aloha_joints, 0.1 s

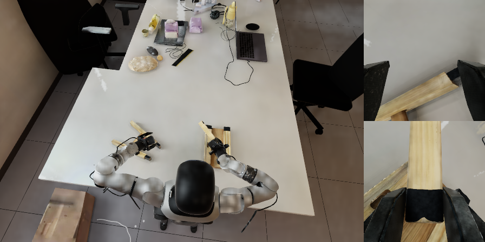R joints -31 -64 46 -42 55 47 -34, 319 -107 122, 85 26 -45, 49 -68 54, 26. L joints -59 96 -100 -9 -48 -21 -8, 305 204 108, 68 -49 -54, -73 -50 -47, 51. Camera -146 40 1057, 52 3 -86, 9 -100 3
[-1.032, 1.680, -1.741, -0.157, -0.833, -0.360, -0.137, 0.65, -0.545, -1.120, 0.801, -0.730, 0.964, 0.821, -0.595, 0.33]

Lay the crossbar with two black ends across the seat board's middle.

[-1.021, 1.700, -1.755, -0.053, -1.040, -0.321, -0.295, 0.67, -0.508, -1.055, 0.681, -0.713, 1.237, 0.889, -0.766, 0.00]
